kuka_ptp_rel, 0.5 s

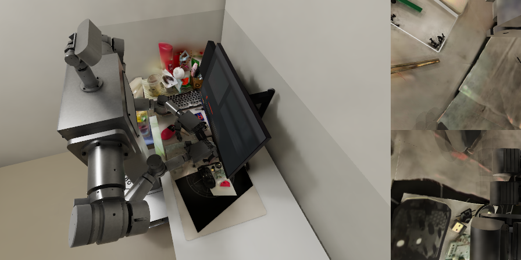R joints -126 114 -143 94 44 32 75, 374 -92 23, 23 -6 -97, -93 27 -24, 23, tips -60 -74 130, -63 -102 126, -39 -118 125, -6 -90 64. L joints -69 -104 -88 95 -78 -58 -80, 315 27 35, -28 -16 -95, 82 -55 -15, 97, tips -60 61 142, -81 169 130, -59 195 128, -11 105 33. Camera 181 -537 973, 16 55 -82, 96 -28 0

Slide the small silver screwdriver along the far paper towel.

R: GRIP(25.0)
L: PTP_REL {A1 0.00, A2 0.04, A3 -0.14, A4 -1.27, A5 -0.89, A6 0.13, A7 1.51}
L: GRIP(100.0)
